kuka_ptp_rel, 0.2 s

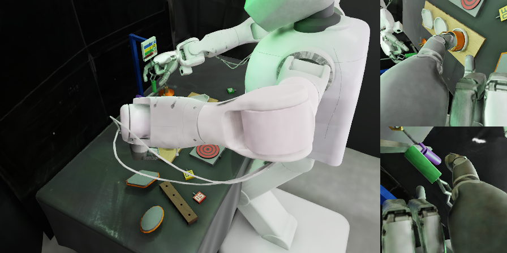R joints 69 -30 11 72 -67 -4 1, 559 33 190, -2 84 -54, -100 -3 0, 55, tips -51 -64 201, -48 -131 200, -24 -79 95, -4 -82 90, 15 -87 80. L joints 12 -110 66 105 -18 34 -28, 338 350 236, -31 -71 -64, 53 43 -73, 32, tips -47 76 196, -45 117 196, -25 78 98, -4 80 93, 15 85 83. Camera -16 879 870, 32 -66 -68, -90 -43 -2

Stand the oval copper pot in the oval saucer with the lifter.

R: GRIP(58.0)
L: GRIP(33.8)
